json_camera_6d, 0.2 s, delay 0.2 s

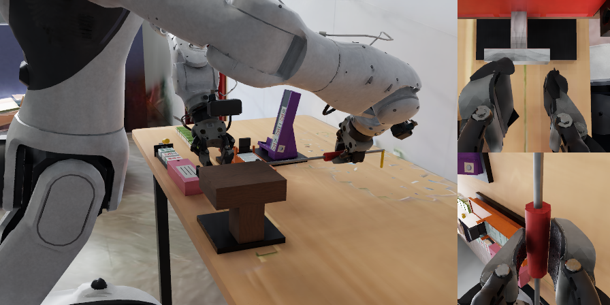R 249 5 1040, -13 45 88, 23 88 -42, 18. L -21 37 1010, 24 87 -44, -95 11 -30, 23. Camera 442, 0 -95 -31
{"right": {"position": [0.249, 0.005, 1.040], "rotation": [0.965, -0.153, 0.215, 0.232, 0.880, -0.415], "gripper": 0.018}, "left": {"position": [-0.021, 0.037, 1.010], "rotation": [0.213, -0.484, -0.849, -0.948, 0.107, -0.299], "gripper": 0.023}}

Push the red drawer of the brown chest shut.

{"right": {"position": [0.238, 0.007, 1.036], "rotation": [0.964, -0.155, 0.217, 0.235, 0.879, -0.415], "gripper": 0.000}, "left": {"position": [-0.021, 0.037, 1.010], "rotation": [0.214, -0.485, -0.848, -0.948, 0.108, -0.301], "gripper": 0.024}}
